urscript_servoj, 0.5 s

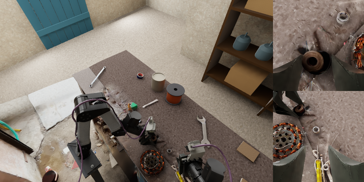R joints 25 82 48 5 -33 -17, 325 -66 139, 44 80 -41, 88 -48 0, 41. L joints -18 104 28 50 29 14, 346 120 8, 60 -70 -39, -76 -65 0, 51. Camera -4 -133 845, 45 53 -72, 76 -65 0
servoj([0.4372, 1.4382, 0.8322, 0.0947, -0.5698, -0.2893]) # right
rq_move(134) # right
servoj([-0.3140, 1.8146, 0.4802, 0.8760, 0.5014, 0.2394]) # left
rq_move(105) # left

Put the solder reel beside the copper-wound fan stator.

rq_move(132) # right
servoj([-0.3119, 1.8061, 0.4746, 0.8683, 0.5040, 0.2369]) # left
rq_move(202) # left
